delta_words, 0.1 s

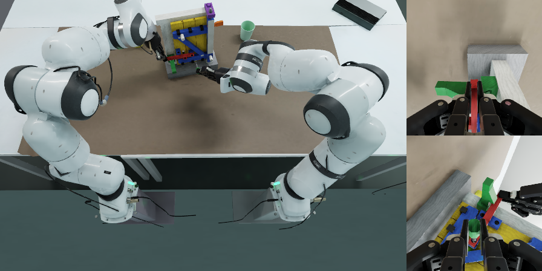R -17 893 714, -79 37 49, -49 -86 -15, 16. L -186 890 791, 27 96 7, -23 0 97, 10. Camera 1034, 0 92 40, 100 0 0

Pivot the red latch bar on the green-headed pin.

R left 11 down 1 away 20 tipnear 1 cw 1 close 16 L right 0 tipaway 0 close 10
